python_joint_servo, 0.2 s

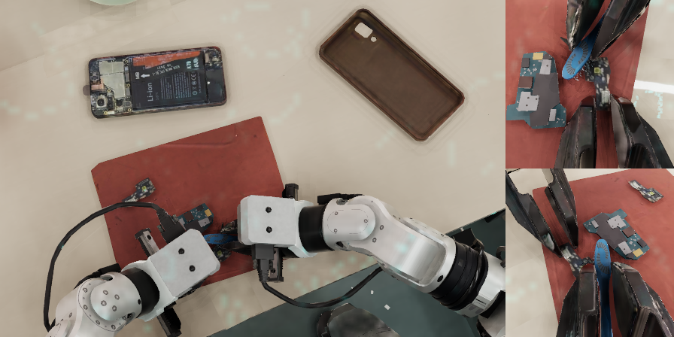R joints -25 -30 28 -26 15 47 30, 250 11 22, 32 78 -53, 92 -38 -1, 11. L joints -45 66 -49 -25 -36 37 -33, 233 54 13, 11 -64 -76, -99 -14 -2, 10. Camera 86 49 933, 24 -10 -97, -37 -93 0
right.servo_j([-0.440, -0.523, 0.488, -0.451, 0.267, 0.821, 0.524])
right.gripper.move(0.011)
left.servo_j([-0.788, 1.146, -0.848, -0.442, -0.622, 0.643, -0.577])
left.gripper.move(0.010)

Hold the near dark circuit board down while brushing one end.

right.servo_j([-0.390, -0.543, 0.495, -0.510, 0.263, 0.845, 0.507])
right.gripper.move(0.000)
left.servo_j([-0.783, 1.144, -0.856, -0.443, -0.626, 0.648, -0.582])
left.gripper.move(0.000)
